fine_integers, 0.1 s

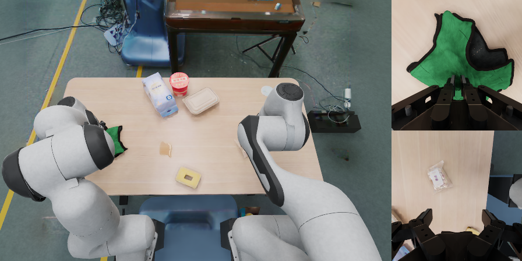R 335 -254 301, 0 -1 -100, -100 -2 0, 85. L 450 467 65, 1 -1 -100, -79 62 -2, 10. Camera -1 7 1105, 42 -2 -91, -1 -100 2
33473,-25405,30051,22300,-21959,139,8496,45034,46697,6465,-13736,28163,-218,982

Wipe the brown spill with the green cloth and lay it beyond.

33471,-25405,30049,22300,-21959,138,8497,44572,46457,7838,-13908,28158,42,0
